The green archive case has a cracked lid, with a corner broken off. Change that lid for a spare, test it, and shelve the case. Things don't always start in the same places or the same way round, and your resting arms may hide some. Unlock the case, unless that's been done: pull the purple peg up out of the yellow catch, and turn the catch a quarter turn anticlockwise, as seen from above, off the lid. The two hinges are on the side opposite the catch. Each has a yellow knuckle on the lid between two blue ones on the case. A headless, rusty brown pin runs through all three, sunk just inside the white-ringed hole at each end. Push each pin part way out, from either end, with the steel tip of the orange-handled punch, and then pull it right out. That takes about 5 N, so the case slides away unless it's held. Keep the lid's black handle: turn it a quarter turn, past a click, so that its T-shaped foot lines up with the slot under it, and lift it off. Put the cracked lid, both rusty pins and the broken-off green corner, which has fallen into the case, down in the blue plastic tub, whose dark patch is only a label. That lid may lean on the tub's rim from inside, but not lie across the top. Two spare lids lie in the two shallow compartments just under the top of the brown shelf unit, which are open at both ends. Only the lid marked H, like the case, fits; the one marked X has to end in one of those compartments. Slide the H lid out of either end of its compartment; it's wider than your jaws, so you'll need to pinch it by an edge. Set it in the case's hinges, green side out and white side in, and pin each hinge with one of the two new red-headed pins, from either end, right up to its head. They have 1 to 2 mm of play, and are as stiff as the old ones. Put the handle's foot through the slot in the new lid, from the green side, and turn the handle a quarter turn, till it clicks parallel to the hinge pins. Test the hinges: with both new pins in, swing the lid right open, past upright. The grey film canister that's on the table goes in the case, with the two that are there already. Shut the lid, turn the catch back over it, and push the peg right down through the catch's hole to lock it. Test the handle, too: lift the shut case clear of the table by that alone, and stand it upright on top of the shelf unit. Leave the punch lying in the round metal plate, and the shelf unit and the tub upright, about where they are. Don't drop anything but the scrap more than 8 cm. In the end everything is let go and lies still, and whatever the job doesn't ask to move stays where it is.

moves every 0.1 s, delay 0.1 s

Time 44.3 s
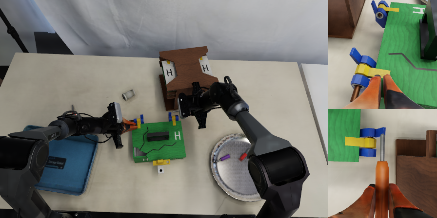C563 R529694349469592524488472595013 L478702335581554522526501403000

R531521499498502499490 L497512497497500503500
R526521497498502499490 L497512497498500503500
R521517496497502498490 L497511497498500503500
R514517496497501498490 L497512497498500503500
R509516496496501498490 L497512497497500503500
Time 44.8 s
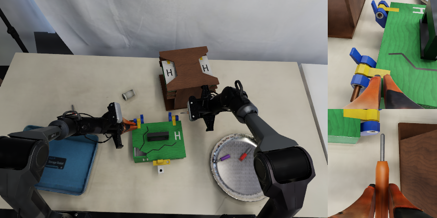C563 R536698349467591526490470595013 L478702335581554522526501403000

R507518495496501498490 L497512497497500503500
R507518494496500497490 L497512497497500503500
R506520493495500497490 L497512497498500503500
R505521493495500497490 L497511497498500503500
R504522493495500497490 L497511497498500503500
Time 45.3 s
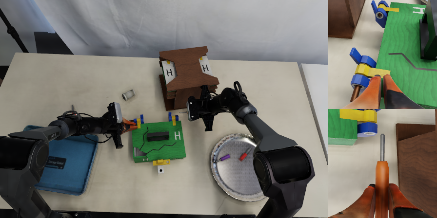C563 R535699350467590527491468594013 L478702335581554522526501403000

R506521493495501497490 L497512497497500503500
R508519494495501497490 L497512497497500503500
R510517494494501497490 L497512497498500503500
R511516494494500497490 L497511497498500503500
R511516494495501497490 L497511497498500503500
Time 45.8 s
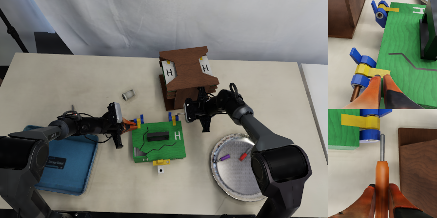C563 R532701349467590527490468594013 L478702335581554522526501403000

R511515494495501497490 L497512497497500503500
R510512495495501497490 L497512497497500503500
R509509496496500498490 L497512497498500503500
R506507497498499498490 L497511497498499503500
R503503498 L497512497498500503500
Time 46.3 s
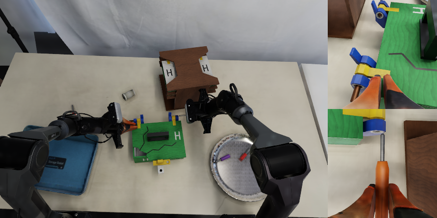C563 R535704349469592524492472596013 L478702335581554522526501403000

L497512496497500503500
L497512496497500503500
L497512497497500503500
L497512497498500503500
R499499499500500501490 L497512497498500503500
R498499498499500503490 L497512497498500503500
R498499498 L497512497497500503500
R498498499 L497512496497500503500
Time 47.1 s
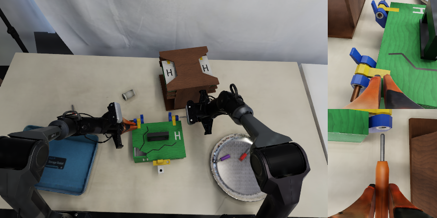C563 R535705348469592523490473596014 L478702335581554522526501403000

R499499500 L497512496497500503500
L497511497498500503500
L497512497498500503500
L497512497498500503500
L497512497497500503500
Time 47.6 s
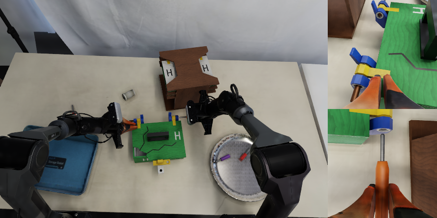C563 R535705348468592523491473596014 L478702335581554522526501403000

L497512497497500503500
L497512497498500503500
L497512497498500503500
L497512497498500503500
L497512497497500503500
L497512496497500503500
R499499500 L497512497497500503500
R498499500 L497512497498500503500
R497499499 L497512497498500503500
R495499500 L497512497498500503500
R494499499 L497512497497500503500
R494499499 L497512497497500503500
R494499500 L497512496497500503500
R494498500 L497512497498500503500
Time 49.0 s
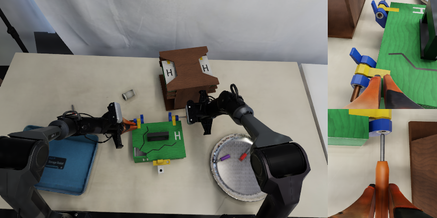C563 R534705347467592523492473596014 L478702335581554522526501403000

R494498500 L497512497498500503500
R494498501 L497512497498500503500
R494498501 L497512496497500503500
R493498501 L497512497497500503500
R493498501 L497512497497500503500
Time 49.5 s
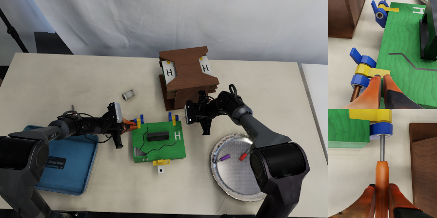C563 R534705347467592522493474596014 L478702335581554522526501403000

R493498501 L497512497498500503500
R493497501 L497511497498500503500
R493497501 L497512497498500503500
R493498501 L497512497497500503500
R494498500 L497512497497500503500
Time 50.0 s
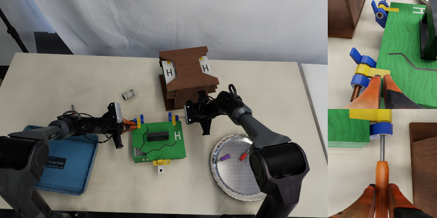C563 R534705347468592522492474596014 L478702335581554522526501403000

R494498500 L497512497497500503500
R494499499 L497511497498500503500
R495499500 L497512497498499503500
R497499500 L497512497498500503500
R498498500 L497512496497500503500
